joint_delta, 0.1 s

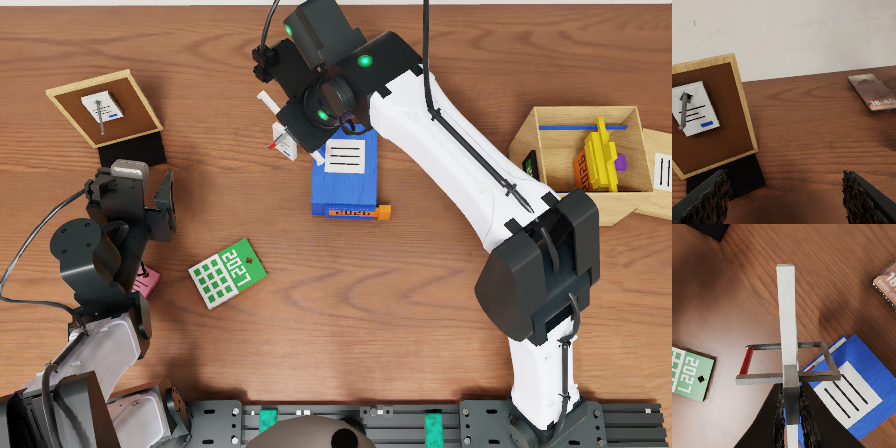R joints 36 119 113 -57 -12 -10, 397 74 195, 24 41 -88, 76 -64 -9, 8. L joints 15 71 11 47 22 8, 333 286 162, 97 -10 -23, -11 -99 -6, 57. Camera 3 20 883, 34 0 -94, 0 -100 0

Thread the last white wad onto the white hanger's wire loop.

R500500500500500500492 L514556528545408458501
